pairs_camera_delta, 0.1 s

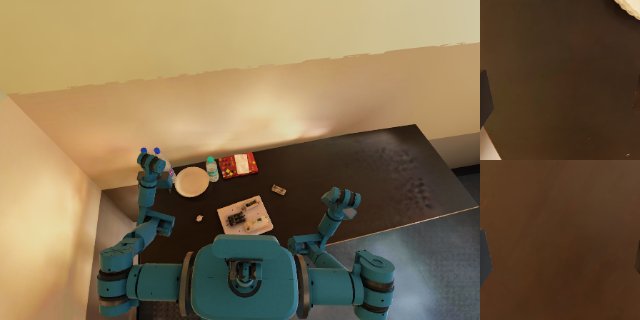R 444 236 1290, 0 27 96, 72 67 -19, 72. L -398 155 1324, 0 54 84, 100 0 0, 72. Camera 1344, 0 -54 -84

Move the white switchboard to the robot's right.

R: position x=-11 y=-12 z=+3 rotation rx=+1.0 ry=-0.6 rz=-0.2 | L: rotation rx=+0.0 ry=+0.1 rz=+0.0
